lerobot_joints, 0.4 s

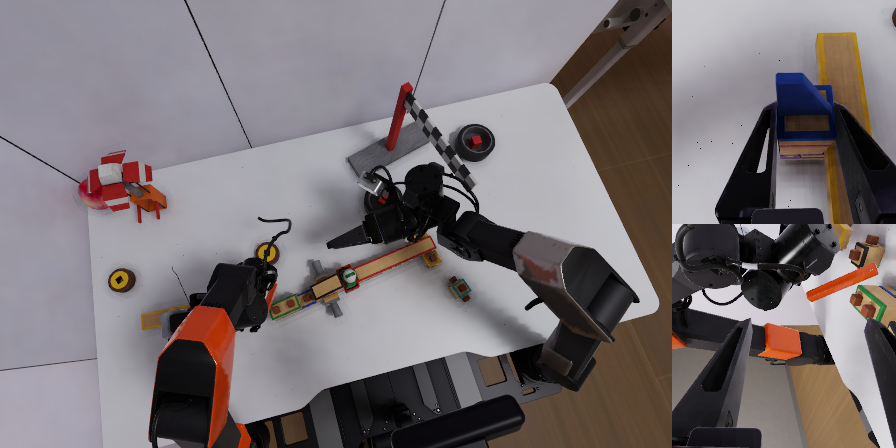R joints 33 115 -72 -24 56 63, 320 50 177, -3 98 -21, 14 -20 -97, 64. L joints -22 113 -66 68 57 -124, 258 381 80, 5 86 -51, 100 -5 1, 31. Camera 177 86 823, 27 -7 -96, -26 -97 0
{"right_j1.pos": 33.3, "right_j2.pos": 115.1, "right_j3.pos": -71.8, "right_j4.pos": -24.1, "right_j5.pos": 56.0, "right_j6.pos": 62.7, "right_grip.pos": 69, "left_j1.pos": -22.3, "left_j2.pos": 113.5, "left_j3.pos": -66.4, "left_j4.pos": 67.7, "left_j5.pos": 56.9, "left_j6.pos": -123.8, "left_grip.pos": 33}

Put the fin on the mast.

{"right_j1.pos": 33.3, "right_j2.pos": 115.1, "right_j3.pos": -71.8, "right_j4.pos": -24.1, "right_j5.pos": 56.0, "right_j6.pos": 62.7, "right_grip.pos": 70, "left_j1.pos": -21.7, "left_j2.pos": 113.0, "left_j3.pos": -67.4, "left_j4.pos": 69.0, "left_j5.pos": 56.8, "left_j6.pos": -123.7, "left_grip.pos": 0}
